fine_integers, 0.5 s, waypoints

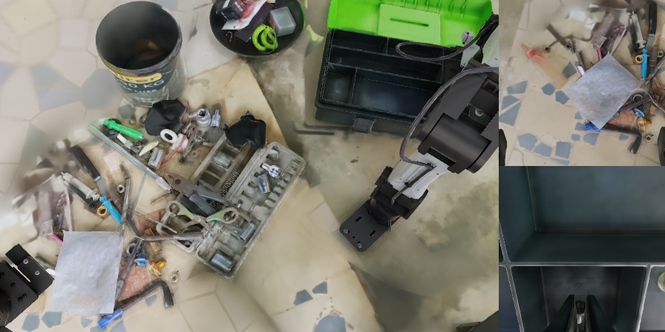R 58 -519 96, 1 -1 -100, -81 -59 0, 8. L 276 320 320, 46 0 -89, 3 -100 2, 98. Camera -3 106 1023, 24 -22 -94, -67 -74 0
5787,-51920,9646,28005,-14176,156,849,27647,32040,31996,30443,547,7386,9820

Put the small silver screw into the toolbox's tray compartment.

5489,-51652,8646,28194,-14286,-150,328,27646,32039,32008,30442,548,7392,9820
